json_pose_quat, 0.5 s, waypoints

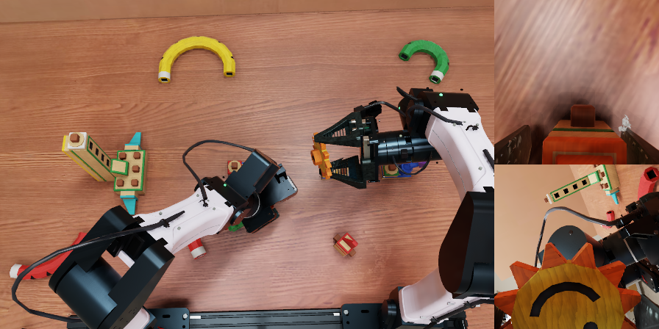R 279 -107 225, 0 98 -22, -41 -20 -89, 81. L 243 -3 22, 18 -33 -93, -88 -47 0, 56. Camera 19 24 908, 34 1 -94, -2 -100 -1
{"right": {"position": [0.279, -0.107, 0.225], "rotation": [0.612, -0.764, 0.161, 0.131], "gripper": 0.081}, "left": {"position": [0.243, -0.003, 0.022], "rotation": [0.098, 0.842, -0.504, 0.166], "gripper": 0.056}}

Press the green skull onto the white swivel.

{"right": {"gripper": 0.040}, "left": {"position": [0.238, 0.000, 0.019], "rotation": [0.095, 0.843, -0.505, 0.160]}}
